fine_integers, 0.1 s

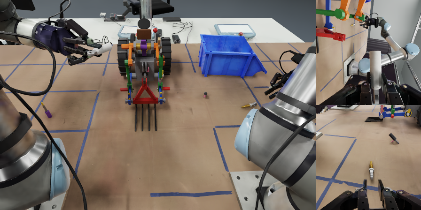R 431 -512 58, -17 80 -58, 98 21 0, 24. L 380 149 299, -22 -96 -16, 12 -19 97, 21. Camera -127 -1 562, 71 -5 -70, -5 -100 1
43147,-51221,5798,-14451,-17803,-7412,2433,37976,14851,29859,17434,-544,-2852,2134

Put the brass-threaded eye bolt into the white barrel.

42864,-49507,4720,-14488,-17674,-7551,2372,37977,14851,29857,17438,-550,-2848,43
